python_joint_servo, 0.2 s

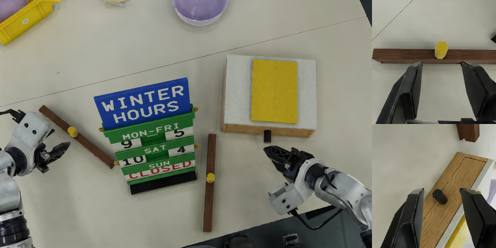R joints 14 -59 -14 -18 -35 -31 35, 249 -215 58, 62 41 -67, 53 41 74, 37. L joints -50 47 -9 25 -2 37 -72, 385 197 75, 43 -59 -69, -80 -60 1, 39. Camera 77 9 939, 30 -8 -95, -24 -97 0
right.servo_j([0.247, -1.029, -0.244, -0.309, -0.610, -0.534, 0.603])
right.gripper.move(0.037)
left.servo_j([-0.874, 0.819, -0.160, 0.441, -0.031, 0.652, -1.261])
left.gripper.move(0.039)

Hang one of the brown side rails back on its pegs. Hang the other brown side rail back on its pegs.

right.servo_j([0.201, -1.030, -0.196, -0.399, -0.396, -0.350, 0.802])
right.gripper.move(0.038)
